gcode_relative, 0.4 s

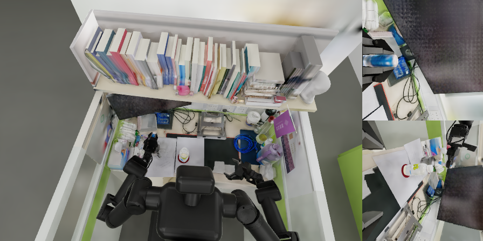R 274 -235 201, 45 79 -42, 87 -50 0, 106. L 426 261 228, 93 -3 -36, -13 -95 -27, 22. Camera -101 50 1435, 48 3 -88, 9 -100 2

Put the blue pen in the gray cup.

T1 G91 G1 X0.0 Y0.0 Z0.0 A0.0 B0.0 C0.0 S106.3
T2 G91 G1 X-16.9 Y-2.4 Z1.8 A-7.5 B-2.5 C3.0 S0.0
